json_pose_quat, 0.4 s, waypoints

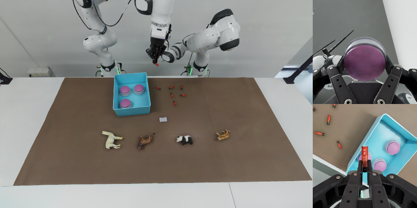R 360 -8 346, 10 -10 -99, 62 -77 14, 10. L 59 59 477, 1 1 100, -92 -39 1, 80. Camera 1052 -27 891, -58 3 -81, 2 100 2
{"right": {"position": [0.360, -0.008, 0.346], "rotation": [0.065, 0.940, 0.334, 0.029], "gripper": 0.010}, "left": {"position": [0.059, 0.059, 0.477], "rotation": [0.553, 0.001, 0.007, 0.833], "gripper": 0.080}}

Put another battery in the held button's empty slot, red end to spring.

{"right": {"position": [0.363, -0.029, 0.451], "rotation": [0.052, 0.788, 0.613, -0.005], "gripper": 0.000}, "left": {"position": [0.153, 0.011, 0.479], "rotation": [0.554, 0.001, 0.007, 0.832], "gripper": 0.039}}
